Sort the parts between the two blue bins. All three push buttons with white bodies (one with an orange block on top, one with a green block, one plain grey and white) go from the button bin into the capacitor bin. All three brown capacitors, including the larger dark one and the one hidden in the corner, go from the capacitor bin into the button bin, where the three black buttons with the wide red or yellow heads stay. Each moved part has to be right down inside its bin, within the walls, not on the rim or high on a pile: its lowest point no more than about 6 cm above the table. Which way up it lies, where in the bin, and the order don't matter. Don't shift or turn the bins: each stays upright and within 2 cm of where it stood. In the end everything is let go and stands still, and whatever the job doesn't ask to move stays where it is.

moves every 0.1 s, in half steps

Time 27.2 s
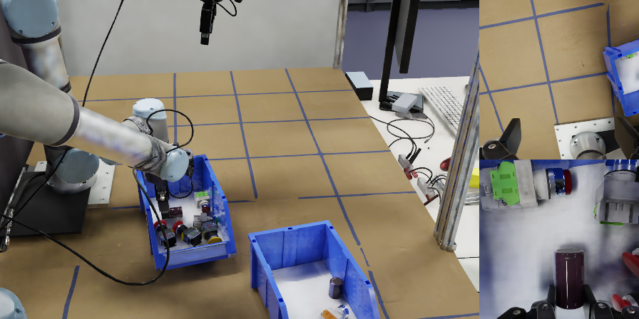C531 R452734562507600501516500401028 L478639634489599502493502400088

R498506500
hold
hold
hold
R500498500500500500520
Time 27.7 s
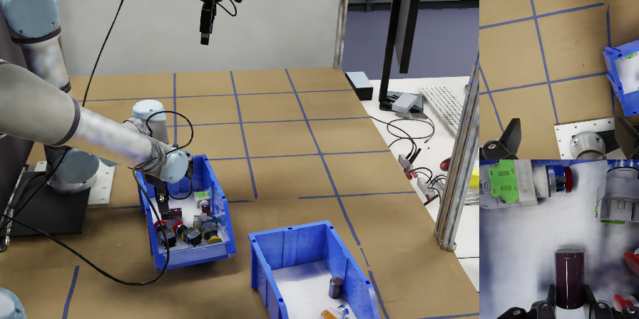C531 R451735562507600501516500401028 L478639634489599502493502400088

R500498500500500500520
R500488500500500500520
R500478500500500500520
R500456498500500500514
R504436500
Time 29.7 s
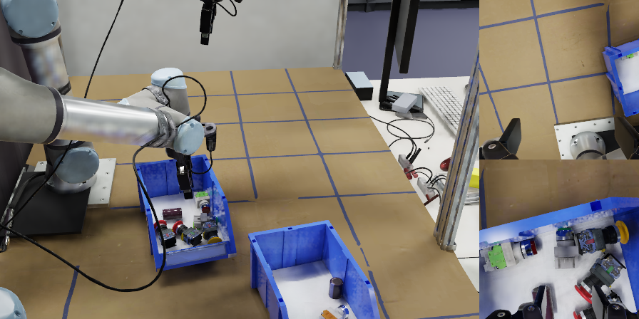C531 R469711555512599499504498400047 L478639634489599502493502400088

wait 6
R500514498
R502526498
R504538498
R504548498
R504550498
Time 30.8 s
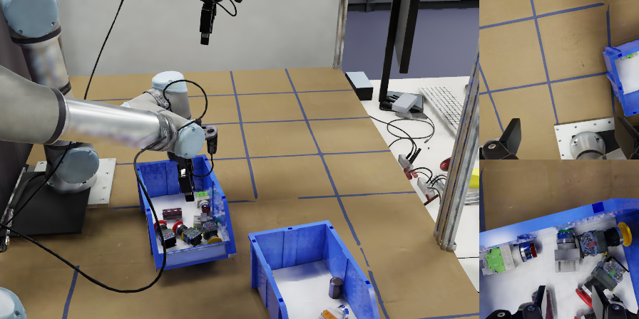C531 R470714555512599499503499400047 L478639634489599502493502400088

R504552498502500500500
R504552496
R504552496
R504552496
R504552498
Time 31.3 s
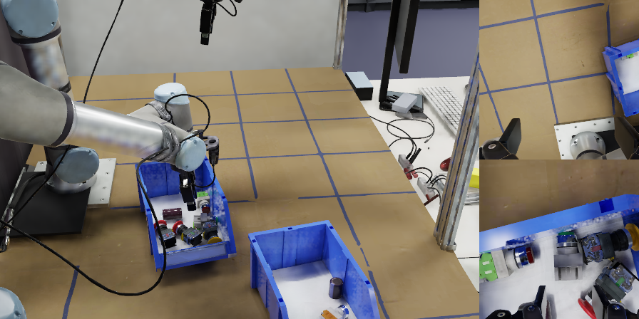C531 R471721555513599500503500400047 L478639634489599502493502400088

R504552498
R504554498
R504554498
R504554498
R504552498
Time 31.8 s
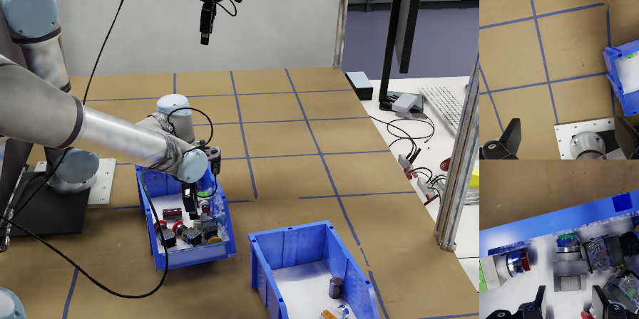C531 R472728555513599500503500400047 L478639634489599502493502400088

R504552498
R502546498
R502542498
R500532498500500500460
R500522498500500500460
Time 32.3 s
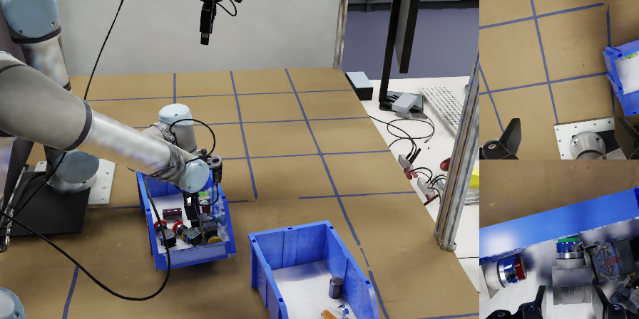C531 R473734555513599500503500400047 L478639634489599502493502400088

R498514498500500500460
R498510498
R498508498500500500464
R498506498500500502464
R498504498500500502464
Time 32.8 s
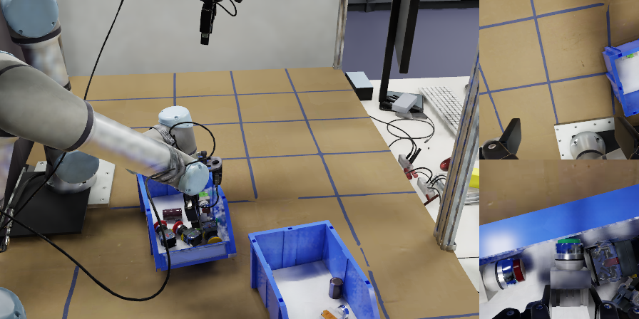C531 R473735555513599501503500400036 L478639634489599502493502400088

R498504498
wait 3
R496492500
R496482498
R492460499
R492440499
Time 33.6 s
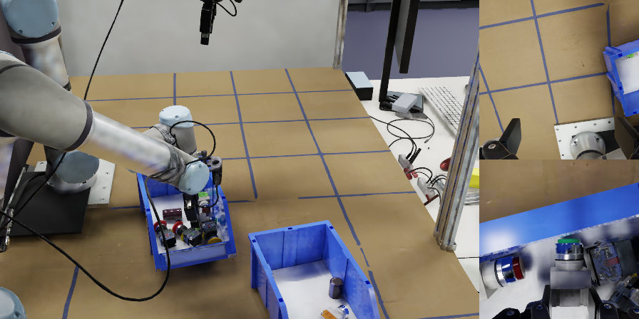C531 R472734554512599500503500400036 L478639634489599502493502400088

R490398501
R486364501
R488336501
R490318501
R494356502
